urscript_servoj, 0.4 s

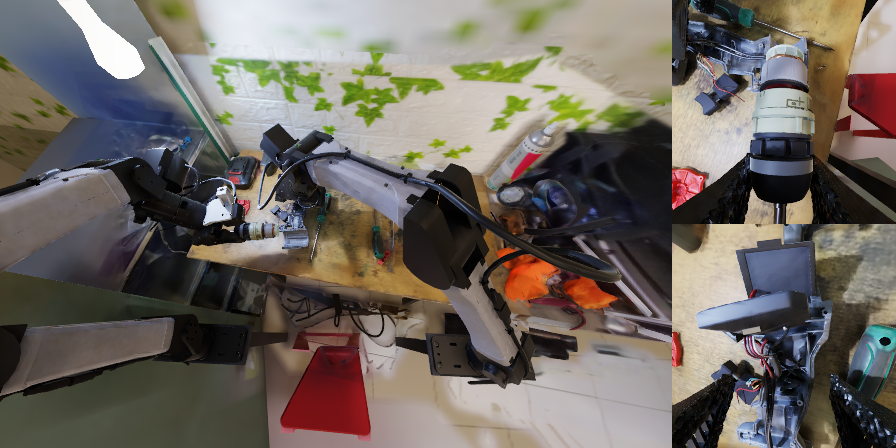R joints 50 139 123 -53 2 51, 364 115 59, 27 25 -93, 0 -97 -26, 76. L joints 5 84 54 -59 33 87, 244 241 92, 6 -54 -84, -99 -12 1, 43. Camera 34 -15 561, 45 5 -89, 4 -100 -3
servoj([0.8706, 2.4211, 2.1501, -0.9227, 0.0400, 0.8928]) # right
rq_move(48) # right
servoj([0.0951, 1.4612, 0.9354, -1.0225, 0.5758, 1.5245]) # left
rq_move(140) # left

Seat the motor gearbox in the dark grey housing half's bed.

servoj([0.8699, 2.4452, 2.1318, -0.8841, 0.0381, 0.8918]) # right
rq_move(46) # right
servoj([0.0071, 1.4789, 0.9214, -0.9329, 0.6950, 1.4426]) # left
rq_move(255) # left
